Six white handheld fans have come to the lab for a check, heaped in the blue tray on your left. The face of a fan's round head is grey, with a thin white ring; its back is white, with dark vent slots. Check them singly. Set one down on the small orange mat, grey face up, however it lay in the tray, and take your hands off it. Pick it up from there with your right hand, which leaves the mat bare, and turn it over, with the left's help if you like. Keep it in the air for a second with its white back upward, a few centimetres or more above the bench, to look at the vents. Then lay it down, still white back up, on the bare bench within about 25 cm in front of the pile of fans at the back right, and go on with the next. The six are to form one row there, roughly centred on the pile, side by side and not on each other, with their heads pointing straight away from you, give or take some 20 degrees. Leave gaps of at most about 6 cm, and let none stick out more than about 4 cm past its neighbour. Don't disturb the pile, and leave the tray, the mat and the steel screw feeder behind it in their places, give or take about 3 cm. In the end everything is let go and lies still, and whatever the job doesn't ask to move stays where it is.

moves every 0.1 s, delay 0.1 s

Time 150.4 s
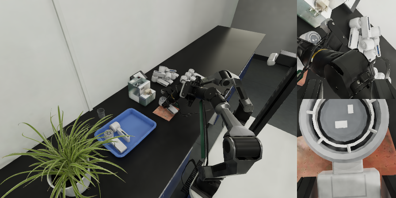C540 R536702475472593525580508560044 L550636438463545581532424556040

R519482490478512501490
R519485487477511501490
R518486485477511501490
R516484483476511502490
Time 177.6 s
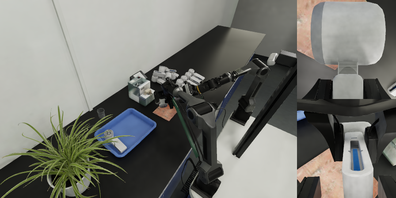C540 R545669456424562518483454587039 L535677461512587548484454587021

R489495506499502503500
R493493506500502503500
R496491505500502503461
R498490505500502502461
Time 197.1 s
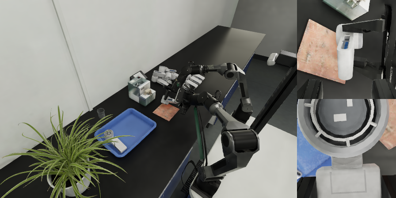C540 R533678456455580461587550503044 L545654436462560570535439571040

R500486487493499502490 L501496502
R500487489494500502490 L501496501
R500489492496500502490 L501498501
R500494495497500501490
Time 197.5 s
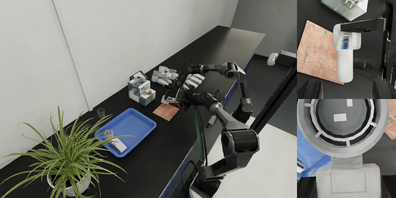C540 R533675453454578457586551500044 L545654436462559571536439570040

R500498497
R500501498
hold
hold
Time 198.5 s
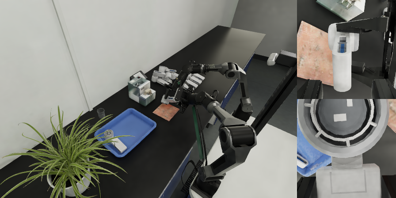C540 R533674453454577456586551499044 L543659444463559572537438570040

L490512515
L490510514
L490509513
L492507509
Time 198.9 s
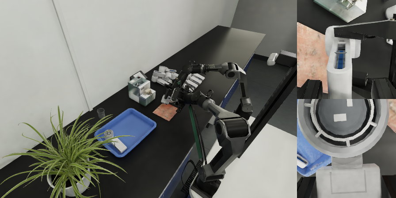C540 R533674453454577456586551499044 L541662448463559572537438570040

L493505507
L493504506
L493504505
L493503504
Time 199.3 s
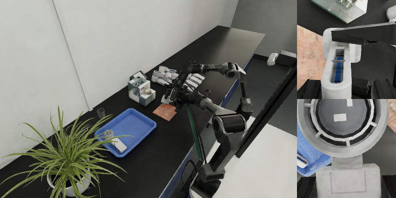C540 R533674453454577456586551499044 L540665451463559572537439570040

L494501501501499500460
L496499499501499500460
L498496499501499500476
R501502498 L499495499501499499481
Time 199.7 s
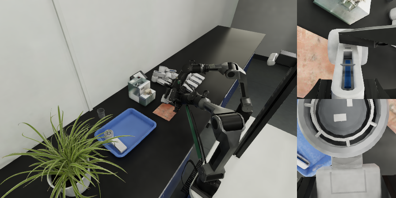C540 R533674454453577456586552499044 L538666451462559571537439570020

R501502498 L499495499501499499480
R501502498 L499496499501500499481
R501502498500499500540 L500499498
R501502498500499500540 L500501497500499499490
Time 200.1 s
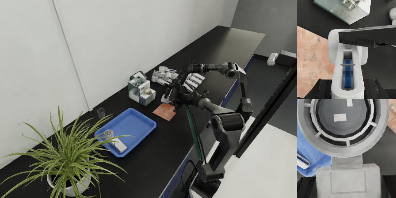C540 R533674453453577456586552499050 L538666451463560571537439570020

R501501499500499500533 L500502497
R501502502501500500513 L500502497493510513490
R501502504 L500502497486521527490
R501502504 L500501497479533542490
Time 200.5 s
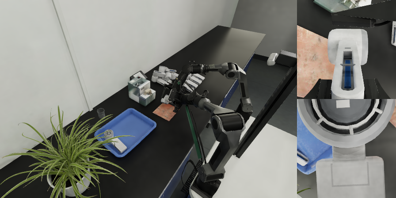C540 R533674451454576455586552500083 L538666451463560571547446570020

R501501504 L500501497476539549490
R500500504 L500500498474542553490
R500499504 L500500498473543554490
R500498503 L501500498473543555490
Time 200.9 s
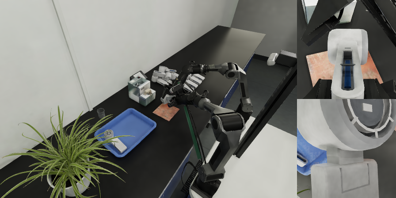C540 R533675452454577455586552500083 L538667450464560572590503543020

R500499502 L501500498473543554490
L501501498473542554490
L501501498473543554490
L501501498473542554490
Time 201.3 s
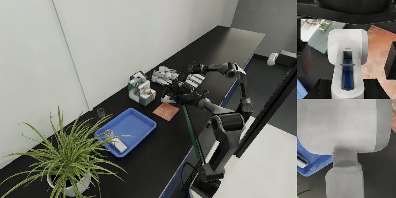C540 R533675452453577456586552500083 L537667450465560572578561488020

L501502497473542554490
L501502497473542554490
L501502497473542554490
L502501498475540550490
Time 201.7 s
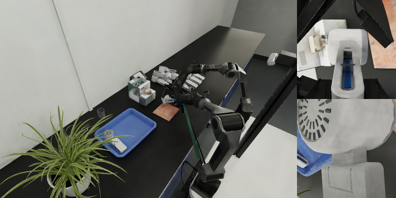C540 R533674452453577456586552500083 L536667450464561571515579440020

L502501498477537546490
L502501498485524530490
L502501498492512514490
L502500498498504504490
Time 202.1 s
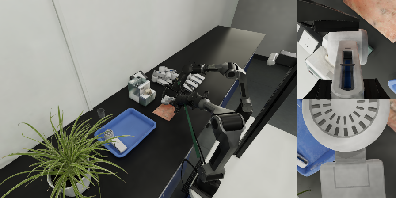C540 R533674452453577456586552500083 L536667450464562570465561429020

L502499499
L503499499
L503500499
L502500499
hold
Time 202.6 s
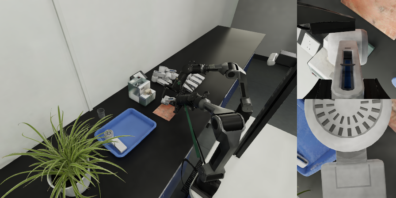C540 R533674452453577456586552500083 L536667450464562570464560429020

hold
hold
hold
hold
R499505501
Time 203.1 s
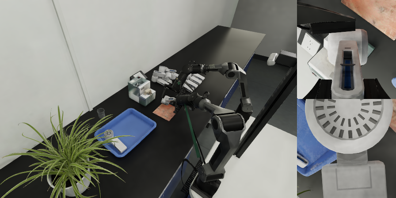C540 R533674452453577456586552500083 L536667449465562570464560429020

R498510502
R498509502500500500460
R499507501499500499460
R499506500499500499460
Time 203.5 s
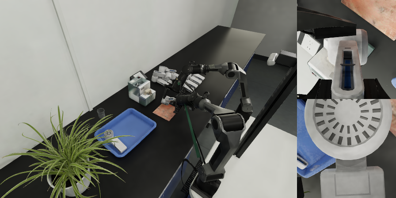C540 R533675453453577457585553501049 L536667449465562570464561429020

R499506499498500499460
R498505499499500499460
R498505499499500499460
R498504499499500499460
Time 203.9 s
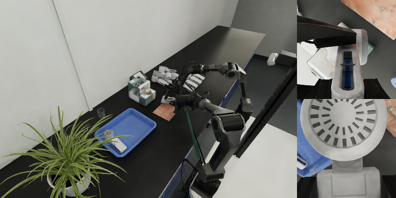C540 R533676453453577457585552501044 L535667449464562570464561429020

R498504500 L501500500500500500516
R499503500 L501499501500500500516
L501498501500500501512
R499495500
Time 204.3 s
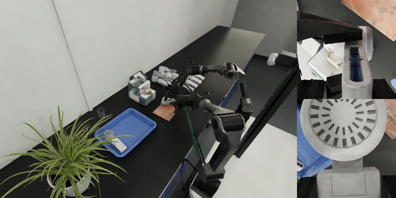C540 R533678453455577456586551500044 L536667449465562571464561429035

R499494499
R499494499
R500495499 L503493493
R500495499 L507486485
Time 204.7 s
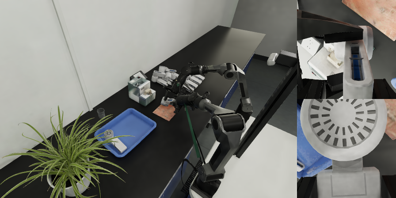C540 R533678453454577456586551500044 L536666449464561570465561429035

R502499508503500502490 L506482478500498499500
R503504516507499502490 L505482473500497498500
R505509527511498503490 L489493477499491493500
R508513534515497502490 L473506481497486490500
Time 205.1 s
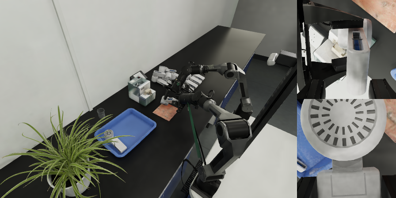C540 R533678457453578459585553503044 L538657443463559572468564430035

R510513538516496502490 L462516484496482487540
R511512540517496503490 L457517486497480486540
R512510540518495503490 L458519488498481485531
R512510540518495502490 L458521488498481485512
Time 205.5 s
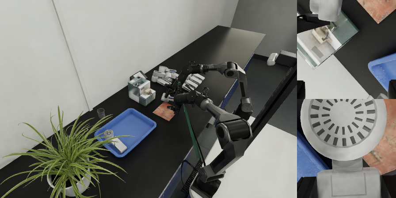C540 R536683470452583471583553516044 L525660438458566562496567426079

R513510540518494501490 L459521487499481485500
R514510540518494501490 L459521487500481485500
R516509540519494500490 L460520486501481485500
R516508540519493500490 L461519486502481485500
